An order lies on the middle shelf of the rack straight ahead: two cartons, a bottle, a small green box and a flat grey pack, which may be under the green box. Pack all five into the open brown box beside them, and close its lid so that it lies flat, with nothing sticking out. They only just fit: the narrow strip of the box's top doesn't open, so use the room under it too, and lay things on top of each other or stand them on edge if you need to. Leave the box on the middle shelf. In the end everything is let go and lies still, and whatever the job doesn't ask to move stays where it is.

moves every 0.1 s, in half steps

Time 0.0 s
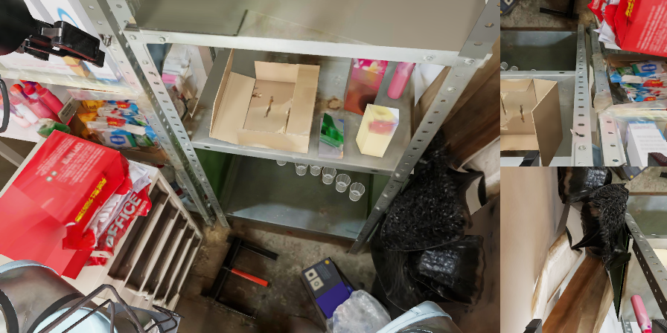C561 R605585311511588546403500522088 L426585351510588547403499523088

L522518502506512508500
L547534504509524518500
L585562508518544534500
L617584511526560548500
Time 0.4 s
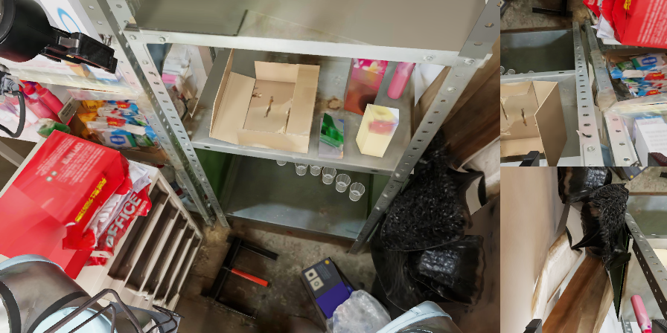C561 R605585311511588546403500522088 L432589352508587549406491532088

L642602515532570558500
L658612517537578565500
L668616520540580570500
L672618520543582573500
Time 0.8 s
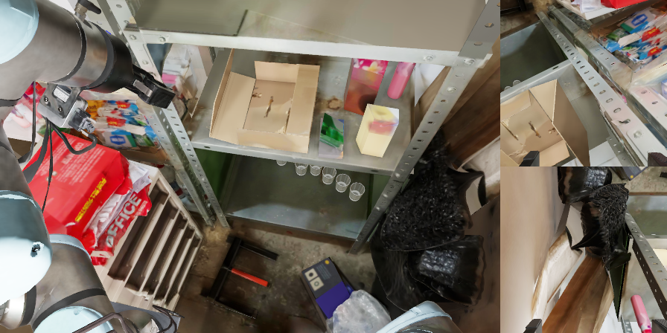C561 R605585311511588546403500522088 L450602354504580560426462555088

L676618523542582576500
L678616524543580578500
L680614528542578582500
L679612530543578584500
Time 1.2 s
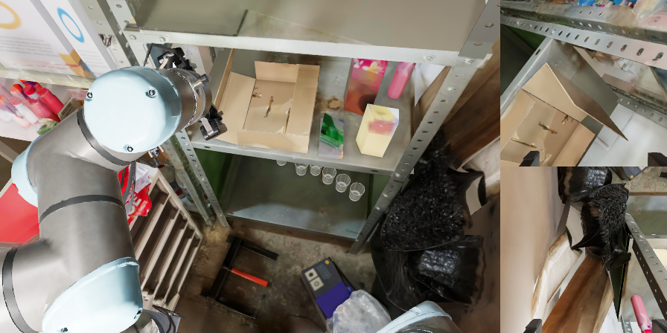C561 R605585311511588546403500522088 L471616358502569572464433565088

L681610536544576586500
L681608540543574588500
L681604547542572591500
L681600551541572594500
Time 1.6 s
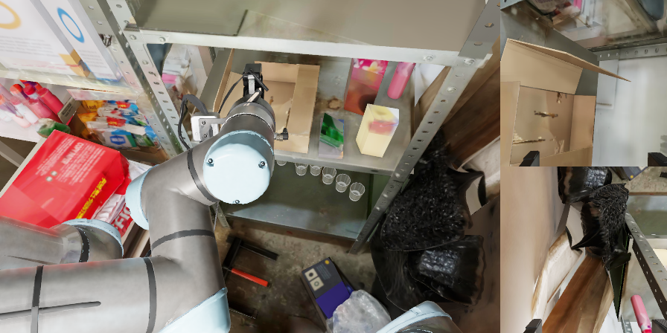C561 R605585311511588546403500522088 L494628363504556583511417555088

L680594560539570596500
L681590566538570599500
L680580575538570603500
L679574582535572607500
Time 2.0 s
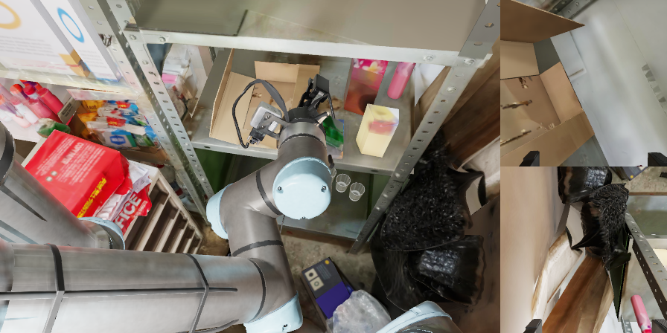C561 R605585311511588546403500522088 L516639370509545589557425532088

L667562585530568604500
L657554587526566602500
L637544582520558591500
L615536574516552580500
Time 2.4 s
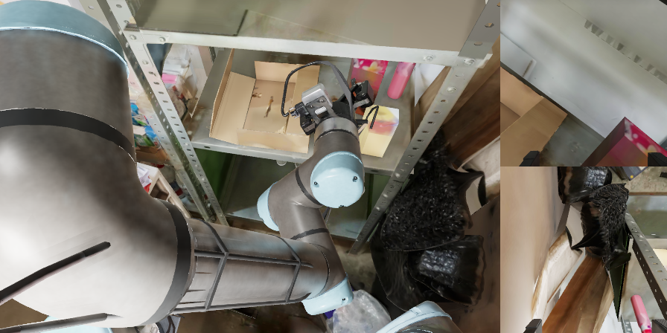C561 R605585311511588546403500522088 L534645380516540590588453505088

L580524554510536556500
L549516534506522536500
L527510519504512520500
L513506510502506510500
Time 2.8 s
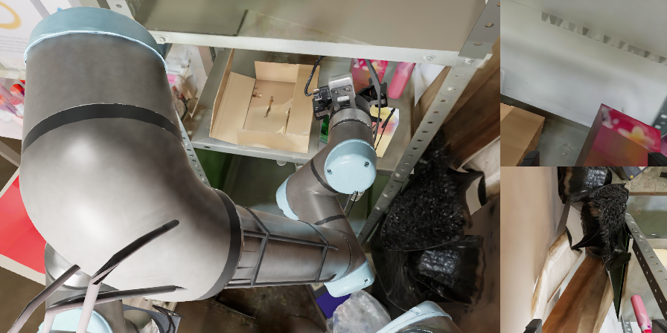C561 R605585311511588546403500522088 L542647385519540590595470493088

L507504506
L503502503
hold
hold
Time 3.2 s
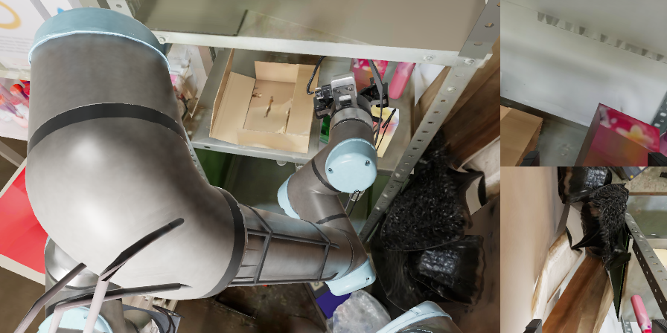C561 R605585311511588546403500522088 L542647385519540589595471492088

hold
L519510509503508512500
L539520516504516524500
L560522531501524539500
L577520544496530549500
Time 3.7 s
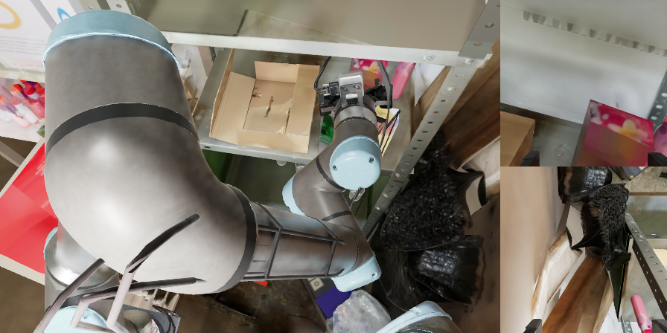C561 R605585311511588546403500522088 L546649387521541589597480487088

L571526557487528548500
L562530567480526545500
L547542572479518532500
L531550571479512524500
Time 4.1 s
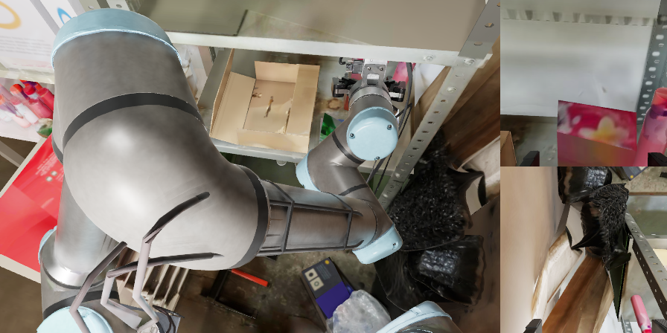C561 R605585311511588546403500522088 L554652395522551583597497477088

L521550561485508515500
L514544550489504509500
L508532536493502505500
L505520522
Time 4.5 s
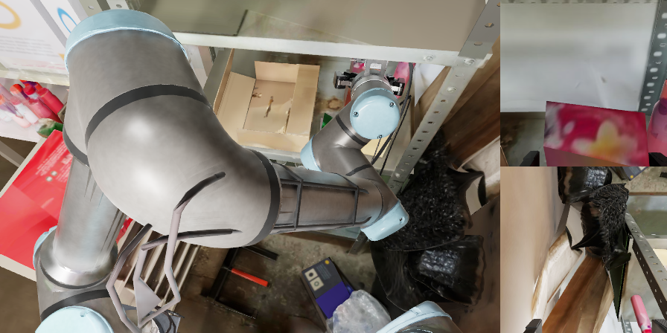C561 R605585311511588546403500522088 L556658401521556580597500475088

L503512512
L502506506
L501504502
hold
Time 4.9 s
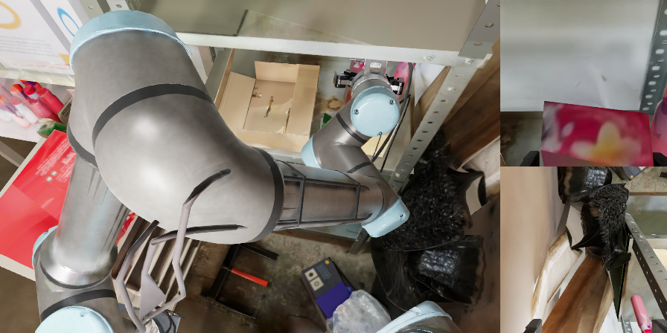C561 R605585311511588546403500522088 L556659402521557580597500475088

hold
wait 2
L500500500500500500460
L500500500500500500460
L500500500500500500460
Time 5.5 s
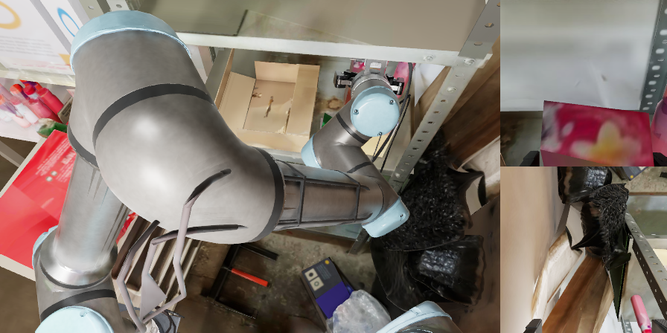C561 R605585311511588546403500522088 L556659402521557580597500475081

hold
L500500500500500500460
L500500500500500500460
L500500500500500500460
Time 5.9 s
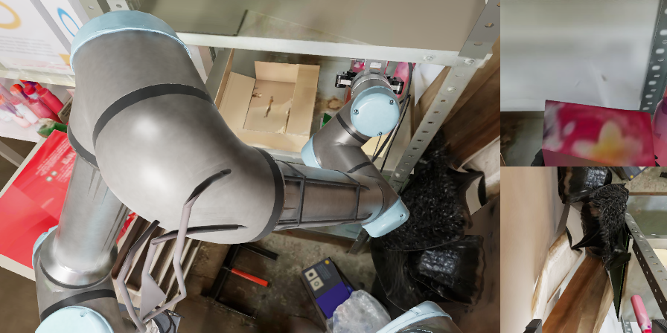C561 R605585311511588546403500522088 L556659402521557580597500475074

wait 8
L488488498502490488490
L477476496502482480490
L455472495501460454490
L437468493499442434490
L423470492492424412490
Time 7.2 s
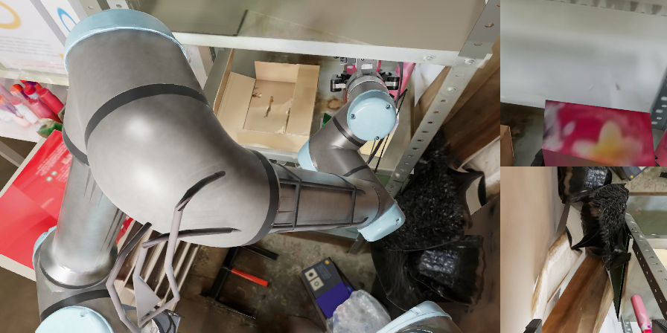C561 R605585311511588546403500522088 L552657402518554582598485489074

L415476492489412399490
L410480491487406389490
L406484491485404383490
L404488492484404381490
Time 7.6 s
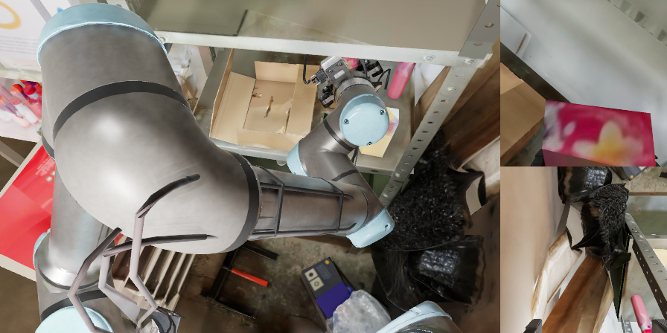C561 R605585311511588546403500522088 L541654401509553585579444526074

L399490492483404379490
L395492491480404378490
L392494490480404376490
L388498490479406375490
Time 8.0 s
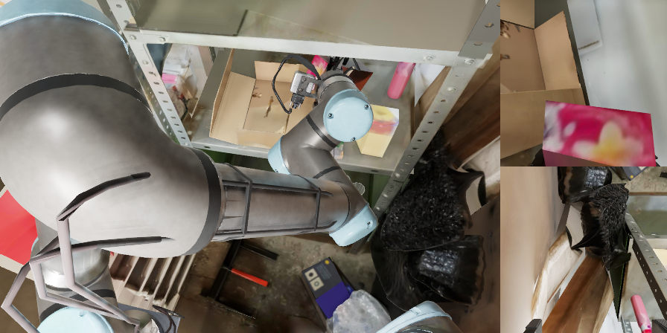C561 R605585311511588546403500522088 L529654400503556583527420553074

L385502489477406375490
L381508490477408375490
L379514489474408374490
L375524491471410378490
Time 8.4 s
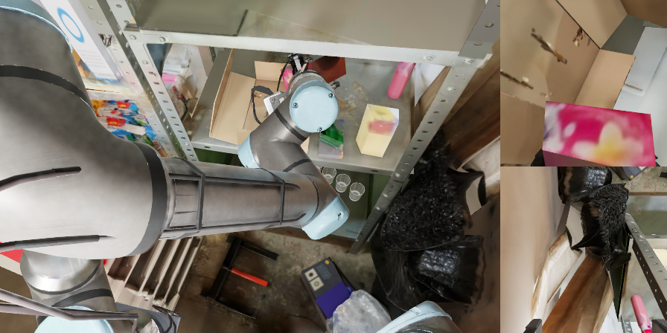C561 R605585311511588546403500522088 L515655399503563578463429559074

L374530489469410377490
L379546489469416387490
L385560489468420396490
L405570489470434417490
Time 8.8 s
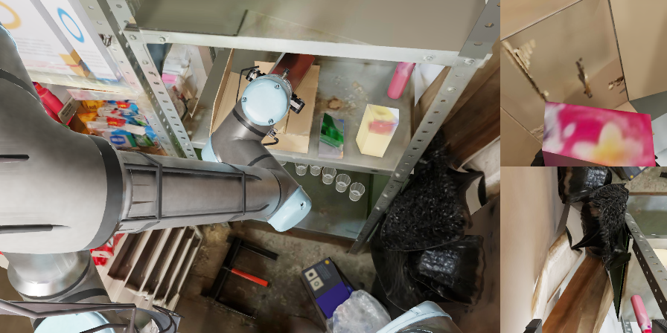C561 R605585311511588546403500522088 L501661398509570571417465544074

L423576491473446433490
L448558493480464456490
L468542496487478473490
L481524497492488486490
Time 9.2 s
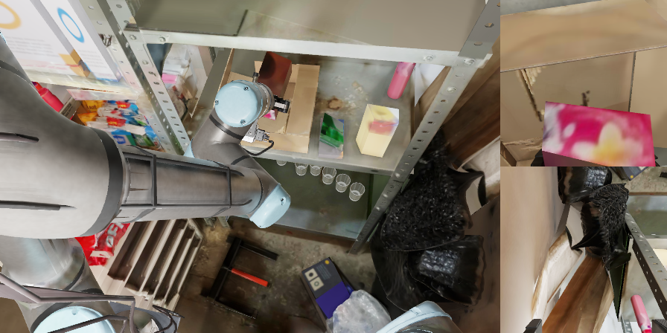C561 R605585311511588546403500522088 L493668397512574566406488531074

L491512499497494493490
L496506500
hold
hold
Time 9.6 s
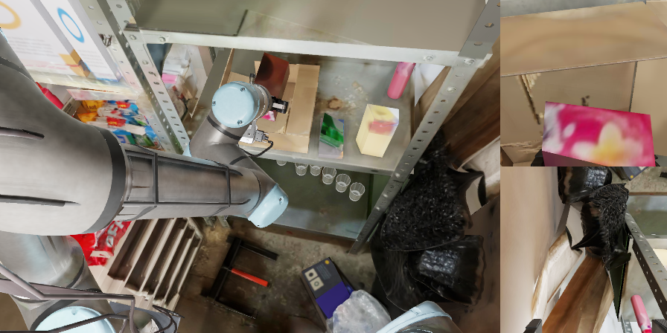C561 R605585311511588546403500522088 L493669397513574566405491529074

hold
hold
hold
L490520497494496496490
L482542494490494491490
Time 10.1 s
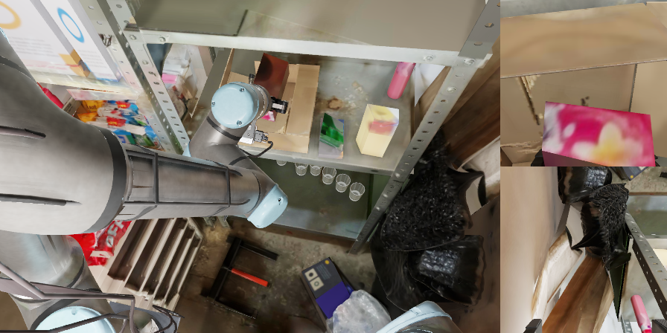C561 R605585311511588546403500522088 L492670397513575565405491528074

L482564494485492491490
L485578495482492494490
L492574497484494498490
L497566499487496499490
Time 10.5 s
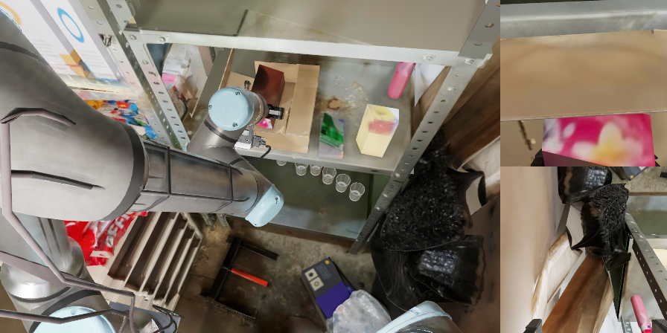C561 R605585311511588546403500522088 L490678396513578561403496526074

L500544500491498499490
L503528501
L503514501
L503506501
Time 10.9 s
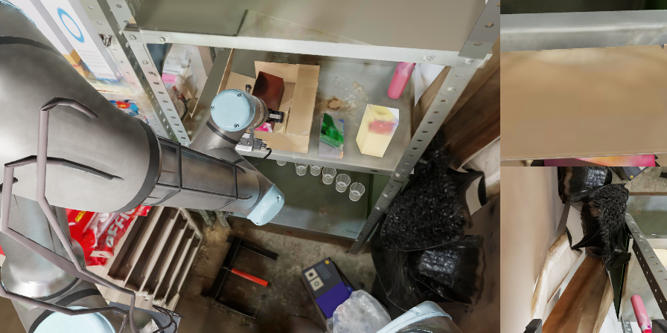C561 R605585311511588546403500522088 L490683396513580559403497525074

hold
hold
hold
hold
L501498502500500500515
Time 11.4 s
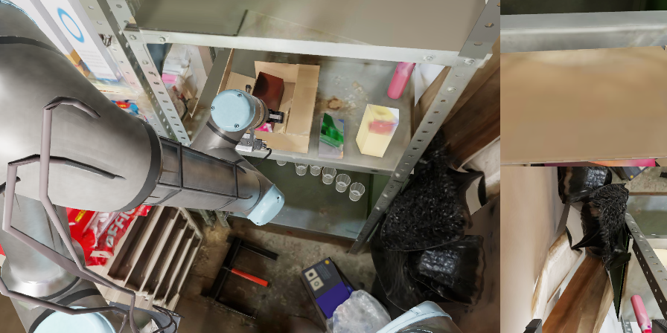C561 R605585311511588546403500522088 L490683396513580558403497525074

L501498502500500500515
L504492524505486491515
L506486547509474481515
L508480562509458468512
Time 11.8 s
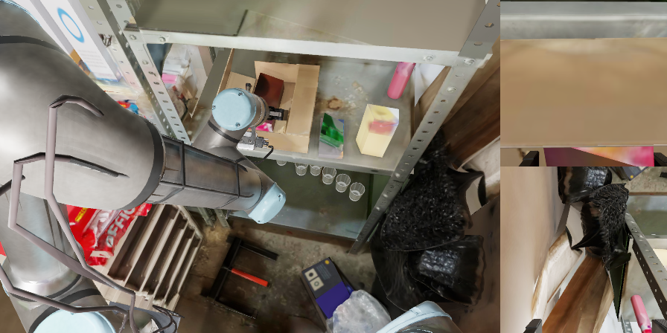C561 R605585311511588546403500522088 L491682398513579560402500521088

L509476570509448458500
L509474565505442448500
L510472561502438443500
L509474555499438440500
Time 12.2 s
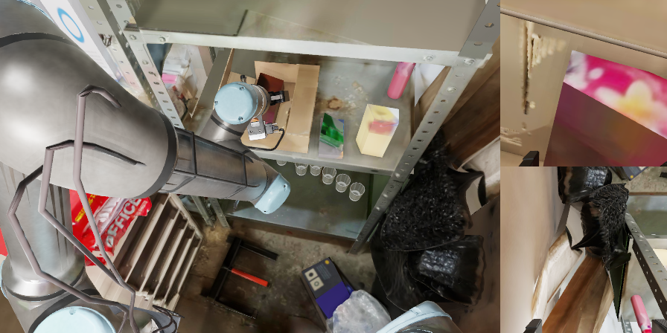C561 R605585311511588546403500522088 L492679406513575565402519498088

L510474550497438439500
L511476543494440438500
L513476538493440436500
L517478532491442435500
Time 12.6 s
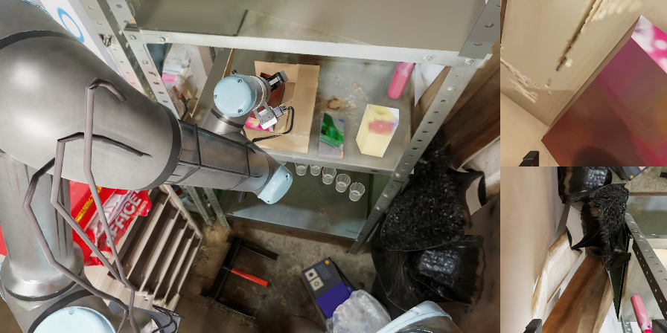C561 R605585311511588546403500522088 L493676412515572568414544473088

L520480528491442435500
L529482523488444434500
L534484521486444434500
L548486513485446433500
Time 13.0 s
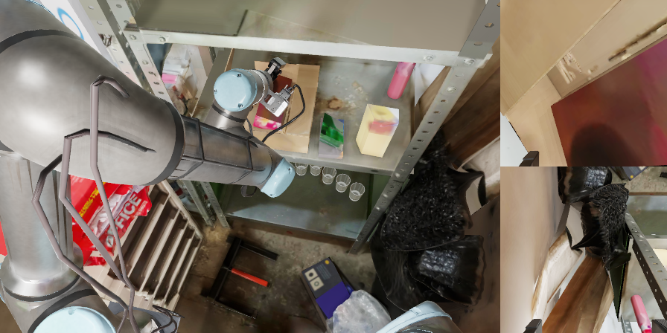C561 R605585311511588546403500522088 L496674415519570568438563453088

L559488506483448431500
L570492497484454435500
L578496490485462441500
L561500490489474457500
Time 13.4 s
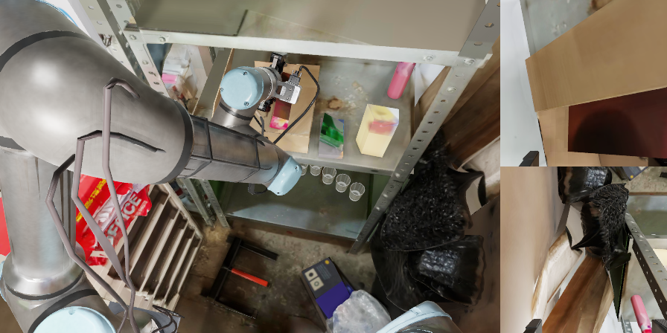C561 R605585311511588546403500522088 L504672415524569568467572439088

L544500491493484473500
L526502494496492484500
L514500497497496493500
L507502497
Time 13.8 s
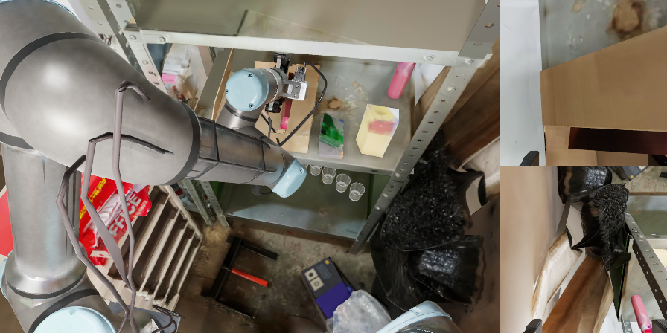C561 R605585311511588546403500522088 L508672415527568568477573436088

L504500498
hold
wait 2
L493480499506504504500
L484460498512508508500
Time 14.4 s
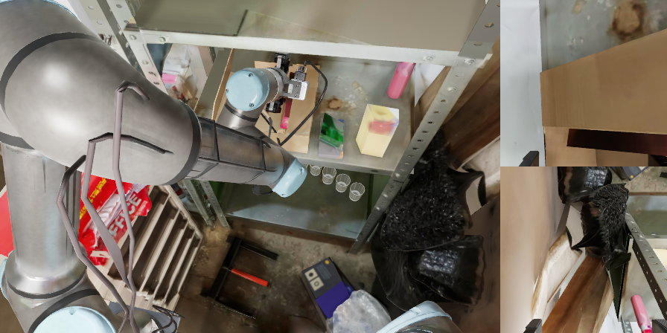C561 R605585311511588546403500522088 L508672414527568568477573436088

L492440475524524521500
L500428452534538531500
L527424418548562549500
L548424390560578562500
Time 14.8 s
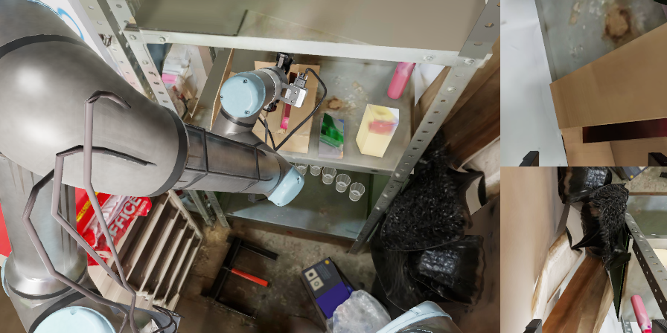C561 R605585311511588546403500522088 L508664409530562572459577450088

L571434363569592573500
L590442344573600578500
L608462337574604580500
L624478333573604578500
